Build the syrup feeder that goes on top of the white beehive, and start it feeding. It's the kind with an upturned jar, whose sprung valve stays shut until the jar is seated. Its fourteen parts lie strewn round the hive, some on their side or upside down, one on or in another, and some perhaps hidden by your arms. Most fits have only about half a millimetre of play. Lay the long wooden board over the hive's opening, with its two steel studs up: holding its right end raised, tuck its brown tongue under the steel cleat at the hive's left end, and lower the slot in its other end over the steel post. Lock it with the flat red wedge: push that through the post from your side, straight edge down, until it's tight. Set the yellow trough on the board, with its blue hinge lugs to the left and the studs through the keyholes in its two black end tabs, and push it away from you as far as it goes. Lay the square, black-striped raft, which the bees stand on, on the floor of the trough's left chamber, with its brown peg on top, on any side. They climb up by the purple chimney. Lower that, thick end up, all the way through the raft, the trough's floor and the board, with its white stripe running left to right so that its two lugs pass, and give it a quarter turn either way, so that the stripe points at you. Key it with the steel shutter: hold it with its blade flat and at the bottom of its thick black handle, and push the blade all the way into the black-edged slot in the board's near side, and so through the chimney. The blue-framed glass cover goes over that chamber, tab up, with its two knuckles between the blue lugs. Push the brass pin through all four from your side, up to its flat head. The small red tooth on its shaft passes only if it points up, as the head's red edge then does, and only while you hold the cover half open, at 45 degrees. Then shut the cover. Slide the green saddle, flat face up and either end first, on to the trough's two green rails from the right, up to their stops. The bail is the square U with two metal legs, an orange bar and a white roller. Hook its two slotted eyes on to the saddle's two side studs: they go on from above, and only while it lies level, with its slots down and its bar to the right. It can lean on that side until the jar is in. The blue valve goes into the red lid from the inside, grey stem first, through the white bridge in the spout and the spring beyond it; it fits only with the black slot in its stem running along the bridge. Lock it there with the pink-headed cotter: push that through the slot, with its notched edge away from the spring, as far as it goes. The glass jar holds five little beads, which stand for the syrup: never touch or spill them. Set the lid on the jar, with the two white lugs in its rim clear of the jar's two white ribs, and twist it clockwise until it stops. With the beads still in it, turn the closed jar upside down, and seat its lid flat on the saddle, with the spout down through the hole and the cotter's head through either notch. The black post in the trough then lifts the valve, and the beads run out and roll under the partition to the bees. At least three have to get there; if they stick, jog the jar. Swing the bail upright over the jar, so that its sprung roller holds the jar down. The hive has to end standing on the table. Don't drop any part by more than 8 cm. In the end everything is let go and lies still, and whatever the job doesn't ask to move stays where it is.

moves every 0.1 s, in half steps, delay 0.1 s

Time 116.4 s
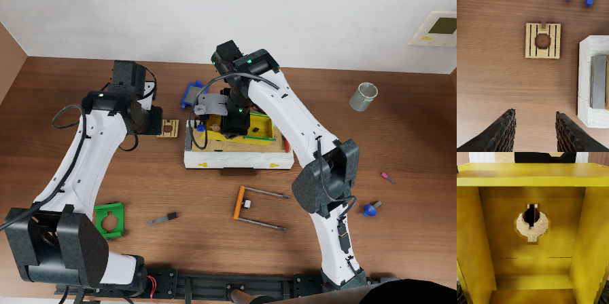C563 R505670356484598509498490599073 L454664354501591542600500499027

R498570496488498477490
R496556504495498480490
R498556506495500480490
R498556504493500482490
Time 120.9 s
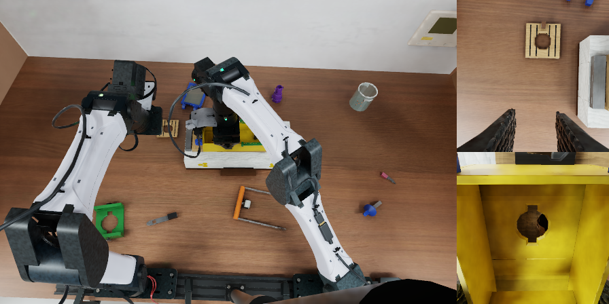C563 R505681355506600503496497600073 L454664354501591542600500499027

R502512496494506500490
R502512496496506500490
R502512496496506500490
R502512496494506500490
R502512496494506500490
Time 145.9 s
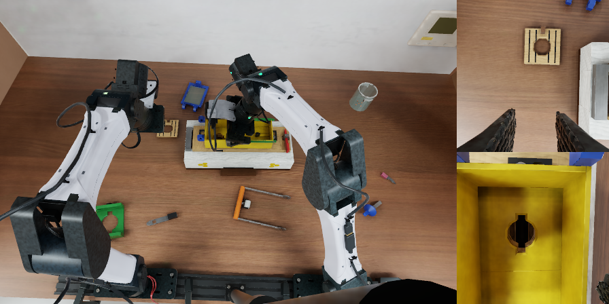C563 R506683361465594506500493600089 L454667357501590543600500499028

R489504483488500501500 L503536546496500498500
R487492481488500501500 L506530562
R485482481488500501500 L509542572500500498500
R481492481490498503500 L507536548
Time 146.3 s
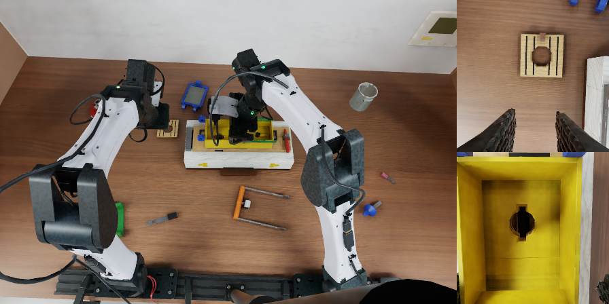C563 R508680361467594503501497600089 L455678366500593538600500499028

R479492482492498503500 L506534550498500498505
R476484480492498505500 L506532562502500498505
R476474480492500505500 L509544574502500498500
R476488476488498505500 L508538550
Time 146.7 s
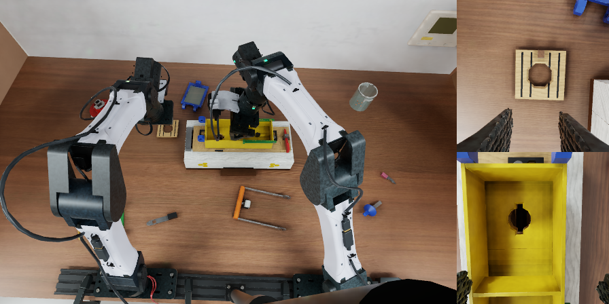C563 R509674363467594505501495600089 L456686374500593536600500499032

R491502485485502511495 L503538538
R508510503483506517495 L501534536502498498500
R512514505483508521500 L498532534
R513520511484508525500 L498522522
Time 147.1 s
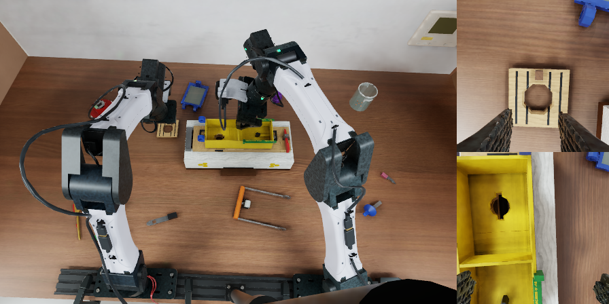C563 R515669368465593510507491599085 L456694379500594534600500499032

R505524512484506531500 L499506518
R505528514483506535500 L499494518
R490534497480502530500 L499494516
R488542497478502530493 L499496516
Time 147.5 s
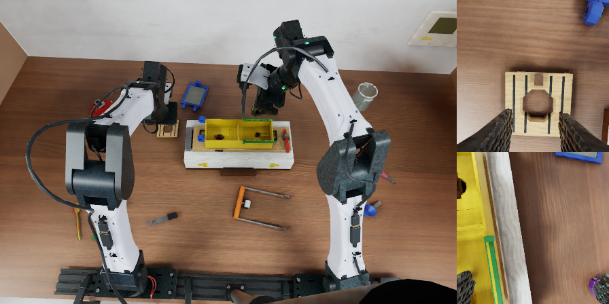C563 R525667378457588518517488598085 L456696379500594533600500499032

R488546505478504534493 L499496514
R495548514481504539500 L501496512
R507552520481508541494 L500498506
R507552520481506543494
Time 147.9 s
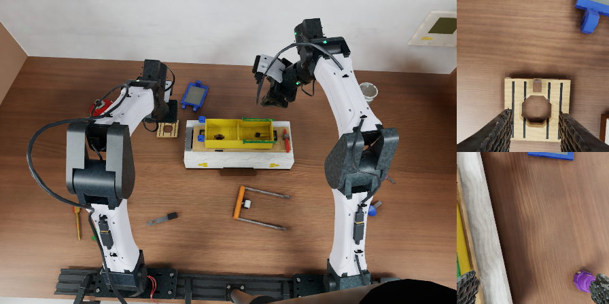C563 R533668386449582525525486596077 L456696381500594534600500499032

R499554512479504546500
R497560510479504548494
R499560510482504549494
R496560504480502550500
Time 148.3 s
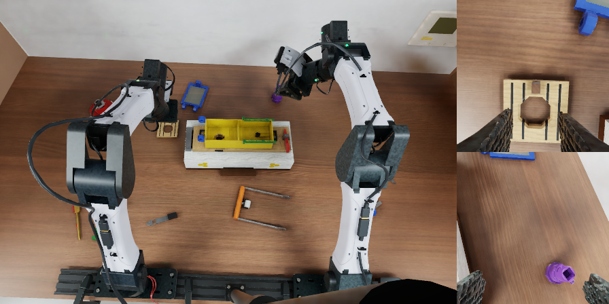C563 R544670396440572535534484593069 L457696381501594534600499499032

R496570500480502552493
R496576500482500553493
R489576493478498552500
R491584485478496554495
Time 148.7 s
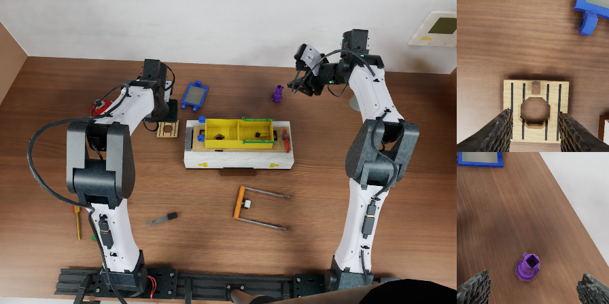C563 R555674405433559544543483589061 L457696381501594534600499499032

R489590483484496555495
R482590473482494553500
R471602458476490554500
R456606453478488550500
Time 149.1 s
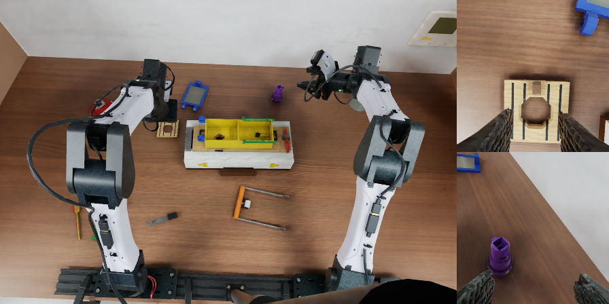C563 R564680410428545552550481585056 L456696381501594534600499499032

R448604448475486548500
R444600446471486544500
R444586446469484538500
R434572451468484532500
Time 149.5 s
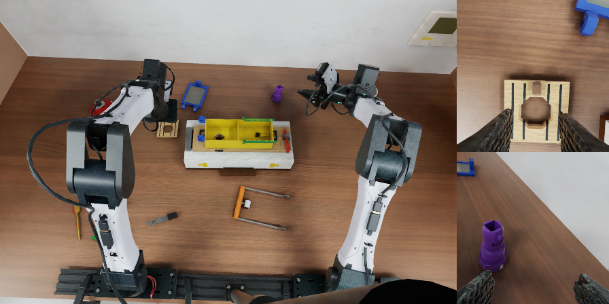C563 R567689410423531556553482583056 L456696381501594534600499499032

R427562457470482528500
R421558460472482524500
R419560460472482522500
R421560462474482522500
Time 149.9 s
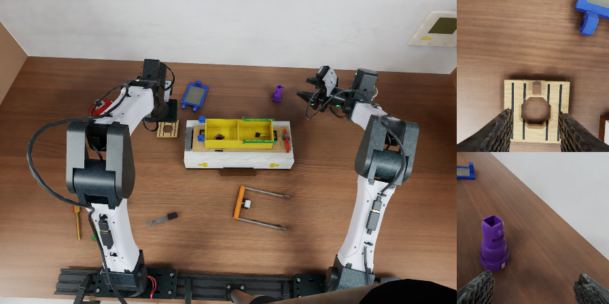C563 R567691410422527557555485582056 L456696381501594534600499499032

R415560462473482520500
R411564460471480520500
R413562458473480518500
R419556460473480518500
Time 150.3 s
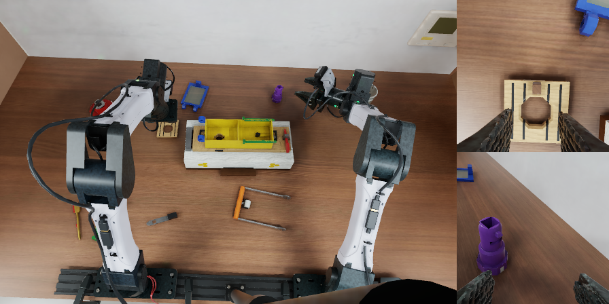C563 R565693411422526557555486582056 L456696381501594534600499499032

R427550459475482516500
R429550459475482516500
R429548459477482516500
R429548459477482516500
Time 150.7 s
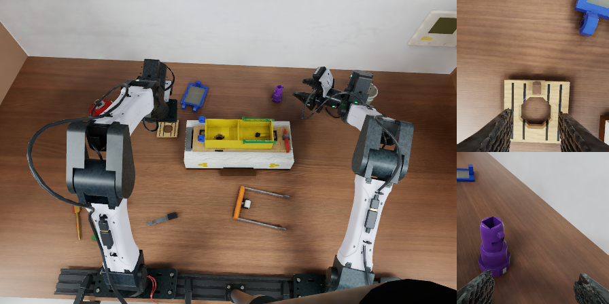C563 R564694411421526556555488583056 L456696381501594534600499499032

R437544460479484514500
R462530471485488509500
R487512485492494507500
R502500496
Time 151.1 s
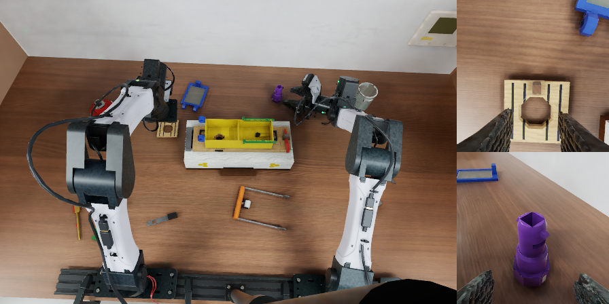C563 R555699406416526548549499587056 L456696381501594534600499499032

R504498498
R504500500
R504502502
hold
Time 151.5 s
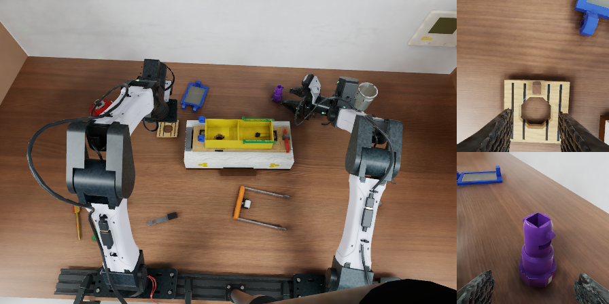C563 R554699406415525547548501588056 L456696381501594534600499499032

hold
L500508502
L500516506
L501524508
L499526508
L498526506
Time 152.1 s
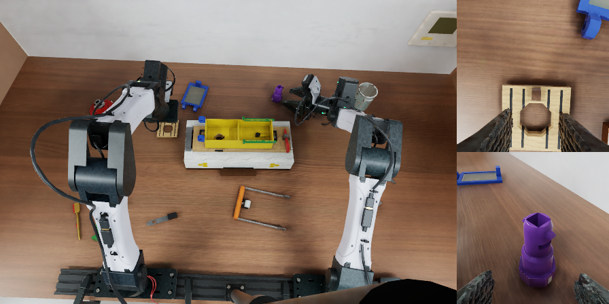C563 R555699406415525547548501588056 L457697382501594535600499499032

L499522508
L501522508
L500520506
L500516506
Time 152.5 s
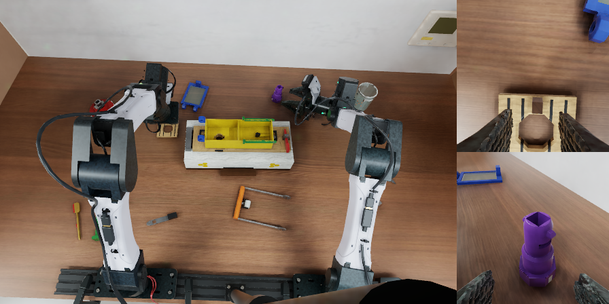C563 R554699406415525547548501588056 L456702383501594534600499500032

L501514508
L501514508
L501514508
L500510504
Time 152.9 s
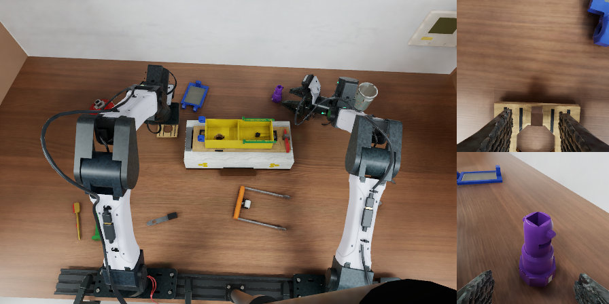C563 R555699406415525547548501588056 L456704384501594534600499500032

L500504504
hold
hold
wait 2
L500500502502502500468
